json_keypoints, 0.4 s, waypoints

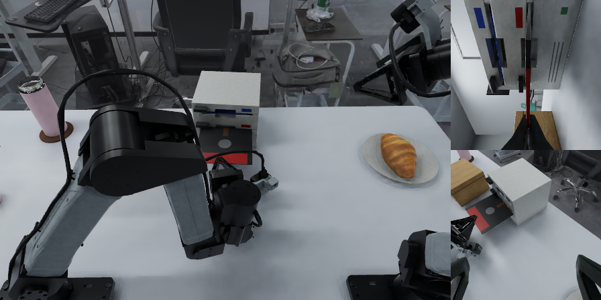R 275 -256 288, 55 63 -55, 75 -66 -2, 97. L 275 18 66, 98 17 -3, -3 0 -100, 2. Camera -178 0 563, 70 1 -71, 0 -100 -2
{"right": {"points": [209.8, -331.8, 353.4, 231.6, -217.2, 288.6, 319.0, -294.3, 286.6]}, "left": {"points": [156.7, -2.9, 68.8, 274.6, 17.9, 54.7, 275.2, 17.9, 76.5]}}

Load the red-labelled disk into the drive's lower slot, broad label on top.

{"right": {"points": [209.9, -331.8, 353.3, 231.4, -217.1, 288.6, 319.1, -294.1, 286.4]}, "left": {"points": [174.7, 3.4, 70.6, 292.6, 22.8, 56.1, 293.4, 22.8, 76.1]}}
